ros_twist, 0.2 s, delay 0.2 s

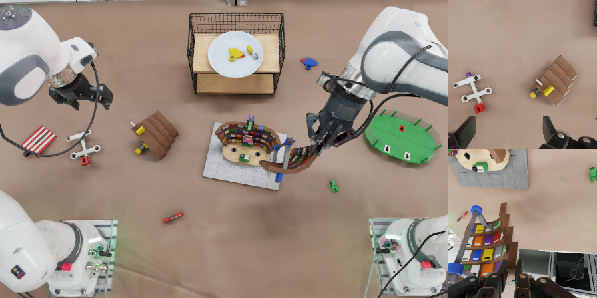R 210 -186 310, -54 32 -78, -25 -95 -21, 12. L 359 415 278, 0 1 -100, 1 -100 -1, 78. Camera -41 28 1065, 32 2 -95, -1 -100 -3

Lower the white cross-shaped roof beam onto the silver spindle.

right_twist: {linear: {x: 0.058, y: 0.031, z: -0.113}, angular: {x: -0.25, y: 0.18, z: -0.02}}
right_gripper: {position: 0.000}
left_twist: {linear: {x: 0.000, y: 0.000, z: 0.000}, angular: {x: 0.00, y: 0.00, z: 0.00}}
left_gripper: {position: 0.078}
